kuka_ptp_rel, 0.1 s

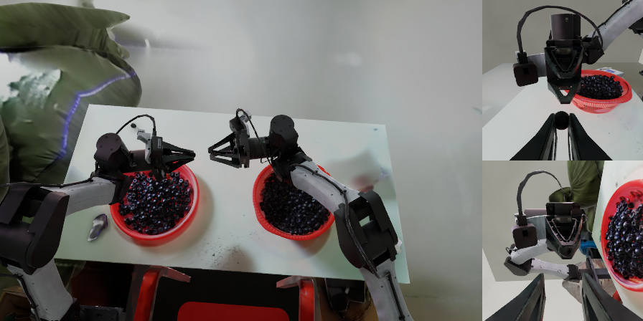R joints 34 144 108 33 -68 88, 420 74 186, -19 98 -2, -1 -2 -100, 36. L joints -13 117 57 59 66 0, 410 141 180, 19 -98 -1, -98 -19 2, 14. Camera 58 -12 909, 43 2 -90, 7 -100 1

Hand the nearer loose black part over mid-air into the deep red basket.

R: GRIP(37.1)
L: GRIP(0.0)
